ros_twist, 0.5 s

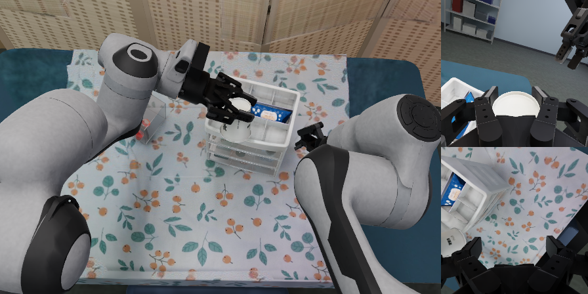R 391 -213 368, 16 24 -96, -83 -49 -26, 85. L 529 -84 350, -18 -94 -31, -94 8 32, 47. Camera 59 -50 1142, 42 2 -91, 8 -100 1

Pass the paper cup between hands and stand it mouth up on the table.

right_twist: {linear: {x: 0.056, y: 0.040, z: 0.053}, angular: {x: 0.16, y: -0.21, z: 0.47}}
right_gripper: {position: 0.085}
left_twist: {linear: {x: -0.055, y: -0.008, z: -0.005}, angular: {x: 0.19, y: 1.00, z: 0.32}}
left_gripper: {position: 0.047}
